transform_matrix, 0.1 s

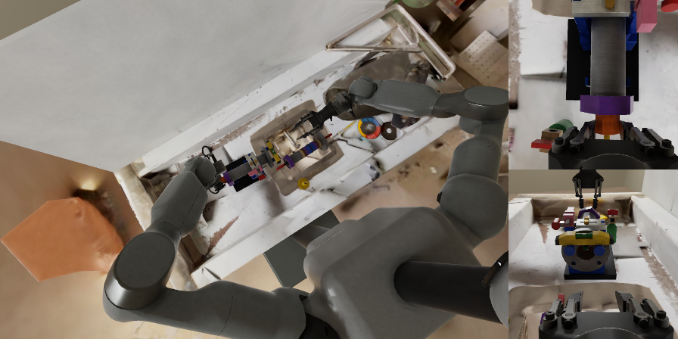R 452 -147 140, 3 88 -47, 100 -3 0, 46. L 445 236 117, -1 -14 -99, -100 4 0, 32. Camera 264 182 1069, 16 -9 -98, -52 -85 0
right matrix: 0.014 0.999 0.032 0.452 0.472 -0.035 0.881 -0.147 0.882 0.003 -0.472 0.140; gripper: 0.046
left matrix: -0.037 -0.999 -0.006 0.445 -0.989 0.037 -0.141 0.236 0.141 0.001 -0.990 0.117; gripper: 0.032

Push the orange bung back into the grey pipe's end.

left matrix: -0.037 -0.999 -0.006 0.445 -0.989 0.037 -0.141 0.235 0.141 0.001 -0.990 0.117; gripper: 0.048
